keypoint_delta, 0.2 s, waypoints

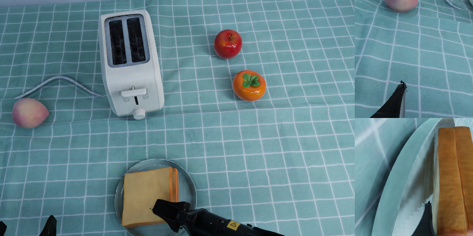R -22 616 86, -83 39 40, -41 -91 4, 59. L -284 582 53, 2 43 90, 98 -21 8, 100. Camera 682, 0 90 43, 100 0 0

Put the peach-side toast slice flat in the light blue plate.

R540480490520524497502523504
